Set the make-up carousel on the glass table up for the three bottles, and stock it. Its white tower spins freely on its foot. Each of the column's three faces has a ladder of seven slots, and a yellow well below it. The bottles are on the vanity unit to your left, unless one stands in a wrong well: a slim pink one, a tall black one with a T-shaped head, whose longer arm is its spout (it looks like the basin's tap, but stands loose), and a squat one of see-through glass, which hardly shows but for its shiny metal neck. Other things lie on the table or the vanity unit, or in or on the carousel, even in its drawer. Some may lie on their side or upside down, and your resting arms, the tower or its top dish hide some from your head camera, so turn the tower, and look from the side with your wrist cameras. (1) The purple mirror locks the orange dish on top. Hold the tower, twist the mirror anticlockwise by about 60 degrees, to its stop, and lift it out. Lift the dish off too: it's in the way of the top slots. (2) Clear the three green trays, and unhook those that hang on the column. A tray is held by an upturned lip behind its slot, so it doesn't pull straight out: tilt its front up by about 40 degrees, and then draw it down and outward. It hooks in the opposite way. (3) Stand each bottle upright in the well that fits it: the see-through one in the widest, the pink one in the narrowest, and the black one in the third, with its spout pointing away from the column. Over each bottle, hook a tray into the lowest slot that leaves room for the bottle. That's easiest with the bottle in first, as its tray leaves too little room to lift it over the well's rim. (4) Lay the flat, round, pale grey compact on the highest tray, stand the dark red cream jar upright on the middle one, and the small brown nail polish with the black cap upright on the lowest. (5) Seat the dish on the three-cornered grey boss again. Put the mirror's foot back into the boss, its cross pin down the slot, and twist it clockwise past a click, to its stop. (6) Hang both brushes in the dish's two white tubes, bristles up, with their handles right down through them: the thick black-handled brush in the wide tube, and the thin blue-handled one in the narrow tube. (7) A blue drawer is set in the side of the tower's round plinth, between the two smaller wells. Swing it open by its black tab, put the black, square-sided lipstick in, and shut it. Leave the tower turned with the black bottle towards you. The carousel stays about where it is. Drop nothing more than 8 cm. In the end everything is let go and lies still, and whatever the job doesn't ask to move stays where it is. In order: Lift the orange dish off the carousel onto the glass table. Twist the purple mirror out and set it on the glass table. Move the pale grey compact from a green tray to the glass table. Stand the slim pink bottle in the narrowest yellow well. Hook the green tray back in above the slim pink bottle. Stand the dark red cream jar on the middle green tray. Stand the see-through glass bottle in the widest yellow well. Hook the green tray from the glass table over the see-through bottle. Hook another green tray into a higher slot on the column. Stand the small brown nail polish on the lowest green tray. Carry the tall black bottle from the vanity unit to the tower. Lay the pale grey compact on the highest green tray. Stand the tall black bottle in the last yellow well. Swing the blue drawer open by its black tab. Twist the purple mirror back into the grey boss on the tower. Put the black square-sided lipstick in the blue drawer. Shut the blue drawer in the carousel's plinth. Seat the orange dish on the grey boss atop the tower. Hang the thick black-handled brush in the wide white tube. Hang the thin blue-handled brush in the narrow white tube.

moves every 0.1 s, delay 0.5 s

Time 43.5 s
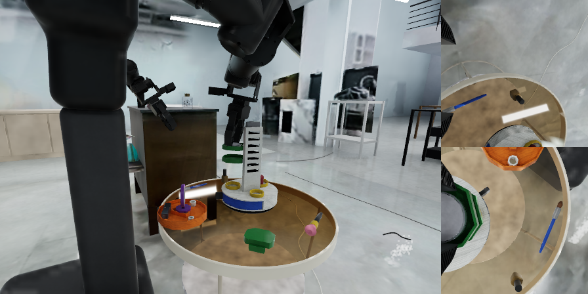C512 R511543452481598510543499590057e513467362 L447537511558582496534472410072e338454497

R498503498 L485483529503487502500
R498503499 L483483527503488501500
R498503499 L482483529504487501500
R498503498 L482483529504487502500
